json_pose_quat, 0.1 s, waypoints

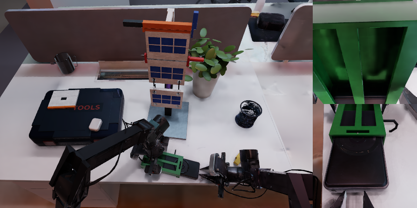R 284 -146 18, 19 88 -44, 98 -21 0, 15. L 319 15 34, -6 -26 -96, 98 -21 -1, 78. Camera 4 -4 815, 61 6 -79, 5 -100 -3
{"right": {"position": [0.284, -0.146, 0.018], "rotation": [0.332, -0.660, -0.535, -0.410], "gripper": 0.015}, "left": {"position": [0.319, 0.015, 0.034], "rotation": [0.083, 0.769, 0.625, -0.108], "gripper": 0.078}}

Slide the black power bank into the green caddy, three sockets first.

{"right": {"position": [0.287, -0.140, 0.020], "rotation": [0.326, -0.663, -0.536, -0.409], "gripper": 0.014}, "left": {"rotation": [0.083, 0.769, 0.623, -0.113], "gripper": 0.037}}
